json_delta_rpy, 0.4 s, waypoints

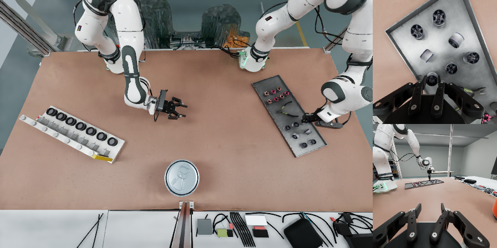R 450 4 139, 15 96 -23, 99 -15 0, 61. L 479 802 35, -1 0 -100, -16 -99 0, 36. Camera 818 25 943, -33 -2 -94, 0 100 -2

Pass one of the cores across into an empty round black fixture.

{"right": {"position": {"x": 1.0, "y": 21.2, "z": -0.5}}, "left": {"position": {"x": -2.4, "y": -55.7, "z": 36.9}, "grip": 0.00}}
